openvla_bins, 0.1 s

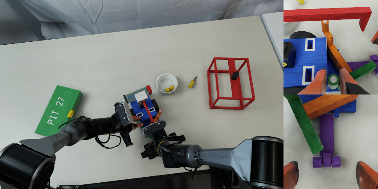R 70 187 816, -6 9 99, 92 -37 9, 63. L -11 106 810, 79 -2 61, 31 87 -38, 12. Camera 867, -4 -39 -92

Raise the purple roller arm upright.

128 129 131 128 128 127 166 128 128 128 128 128 128 17
